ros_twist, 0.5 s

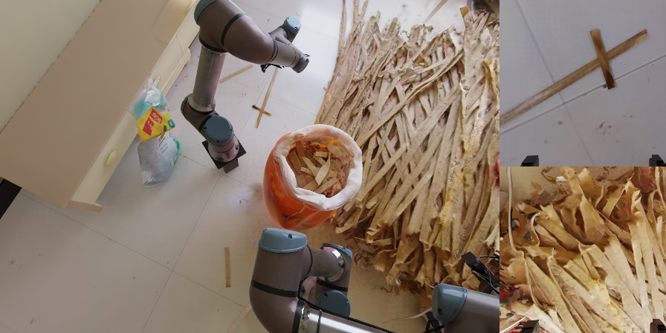R 377 -457 727, 49 -2 -87, -1 100 -3, 87. L 445 663 283, -23 15 -96, -97 -15 21, 87. Camera -113 -28 1490, 14 22 -97, 85 -53 0

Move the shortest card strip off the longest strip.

right_twist: {linear: {x: 0.000, y: 0.000, z: 0.000}, angular: {x: 0.00, y: 0.00, z: 0.00}}
right_gripper: {position: 0.087}
left_twist: {linear: {x: -0.049, y: -0.069, z: -0.235}, angular: {x: -0.07, y: -0.22, z: 0.29}}
left_gripper: {position: 0.087}
